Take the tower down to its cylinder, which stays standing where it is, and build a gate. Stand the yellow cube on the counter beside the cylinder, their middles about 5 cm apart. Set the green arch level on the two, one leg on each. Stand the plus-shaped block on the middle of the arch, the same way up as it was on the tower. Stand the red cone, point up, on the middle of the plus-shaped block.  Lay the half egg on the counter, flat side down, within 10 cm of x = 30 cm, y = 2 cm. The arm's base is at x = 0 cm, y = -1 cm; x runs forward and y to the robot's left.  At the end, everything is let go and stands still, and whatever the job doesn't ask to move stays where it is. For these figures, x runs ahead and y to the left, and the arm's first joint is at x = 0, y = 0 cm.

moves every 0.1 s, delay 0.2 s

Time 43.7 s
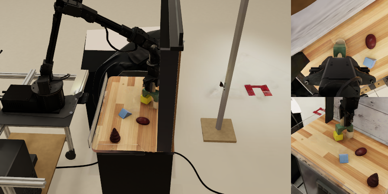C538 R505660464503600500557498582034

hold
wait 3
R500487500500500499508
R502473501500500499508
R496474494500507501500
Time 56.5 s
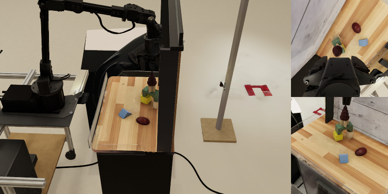C538 R502636463504600500586497551056

R490494498
R490496498500501499500
R490497498
R491496499500501498500
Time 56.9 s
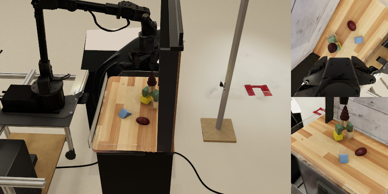C538 R498634463502600500586498550056

R495497499
R497498501500499500500
R499500504500497501500
R500500503
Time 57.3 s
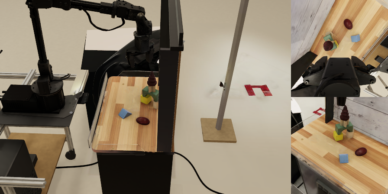C538 R495633462502600500587498550056

hold
hold
hold
hold
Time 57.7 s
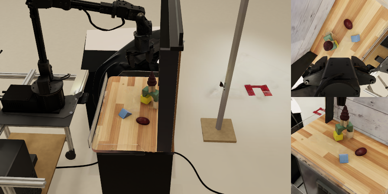C538 R495633462502600500587498550056

hold
hold
hold
hold
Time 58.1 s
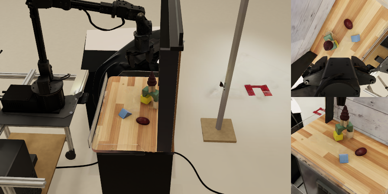C538 R495633462502600500586498550056

hold
hold
hold
hold
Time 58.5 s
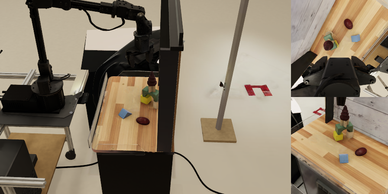C538 R495633462502600500586498551056

done
